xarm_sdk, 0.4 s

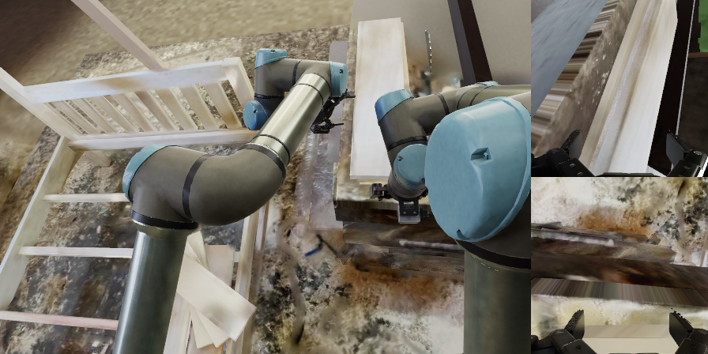R 474 -190 17, 34 -6 -94, 19 98 0, 87. L 747 -124 90, 32 -80 -50, 18 -47 86, 87. Camera 13 11 861, 58 13 -80, -10 -97 -23
right.set_servo_cartesian([473.6, -189.8, 17.1, 179.7, 19.9, 168.7])
right.set_gripper_position(845)
left.set_servo_cartesian([747.4, -124.4, 89.6, 120.3, -0.2, 21.6])
left.set_gripper_position(844)

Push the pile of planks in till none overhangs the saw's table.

right.set_servo_cartesian([465.4, -188.0, 35.2, 179.7, 20.1, 168.7])
right.set_gripper_position(850)
left.set_servo_cartesian([747.3, -124.5, 89.4, 120.3, -0.2, 21.6])
left.set_gripper_position(850)
